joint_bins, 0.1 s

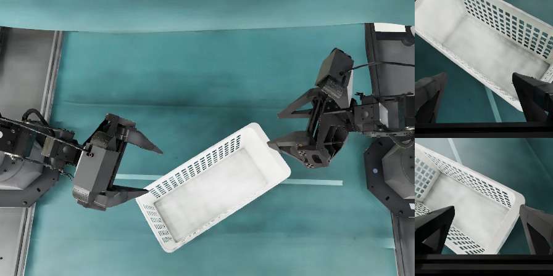R joints -3 -31 46 -6 25 32, 34 -122 229, 9 76 -64, 87 -37 -32, 67. L joints -11 -28 45 8 26 7, -49 116 223, -8 -74 -67, -93 30 -22, 67. Camera -160 3 805, 29 1 -96, 2 -100 -1

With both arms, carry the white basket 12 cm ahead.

127 135 122 132 138 131 255 124 136 121 128 139 132 255
